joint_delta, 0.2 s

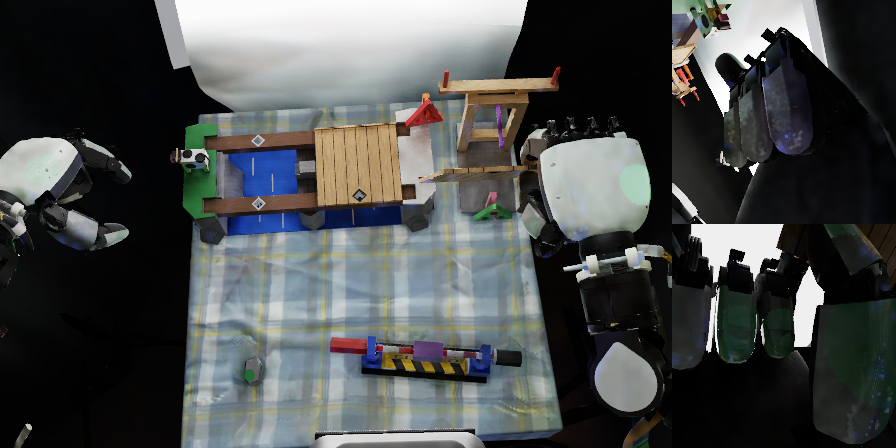R joints -15 -36 33 -125 -48 64, 471 -162 268, 48 70 -53, -82 14 -56, 0, tips 51 84 60, 57 58 70, 29 84 -6, 46 77 -14, 60 74 -27. L joints 34 -38 76 30 -22 -5, 488 322 167, 6 -75 -66, 100 1 8, 55, tips 22 -111 81, 27 -34 87, 19 -76 9, 36 -75 -1, 51 -74 -12. Camera 165 -7 924, 36 6 -93, 1 -100 -6

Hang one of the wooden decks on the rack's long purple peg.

R444483569495516527500t500500500i500500500 L500500500500500500505t500500500i500499500
